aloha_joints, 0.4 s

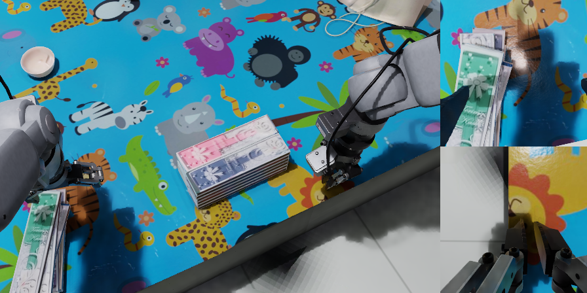R joints 10 54 -96 71 37 -19 -33, 442 -212 22, 0 12 -99, 100 0 0, 14. L joints -18 -59 92 -58 -120 41 -13, 601 257 111, 14 -4 -99, -22 -98 1, 100. Camera 100 200 1015, 45 -23 -86, -45 -89 0
[-0.310, -1.035, 1.604, -1.016, -2.087, 0.721, -0.219, 1.00, 0.183, 0.934, -1.677, 1.243, 0.644, -0.327, -0.569, 0.14]

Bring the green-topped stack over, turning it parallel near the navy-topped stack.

[-0.372, -1.032, 1.780, -0.988, -1.957, 0.636, 0.026, 1.00, 0.183, 0.934, -1.677, 1.243, 0.644, -0.327, -0.569, 0.14]
